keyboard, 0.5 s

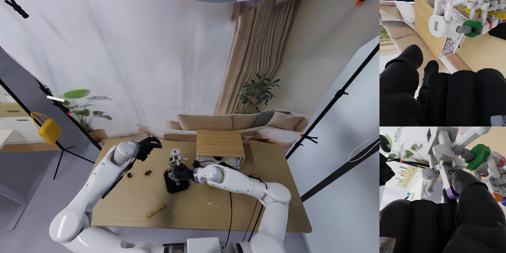R -56 934 522, -25 56 79, 95 0 31, 9, tips 8 -136 202, 14 -145 191, -20 -127 106, -7 -125 94, 13 -116 90. L -160 820 593, 97 19 16, -25 64 72, 17, tips -12 141 204, 4 160 197, -19 130 105, -5 128 94, 12 123 87. Camera 1270, 1 74 67, 100 -1 0

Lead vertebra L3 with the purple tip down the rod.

R> a9 f9 w1 i1 q1 x9 L> z2
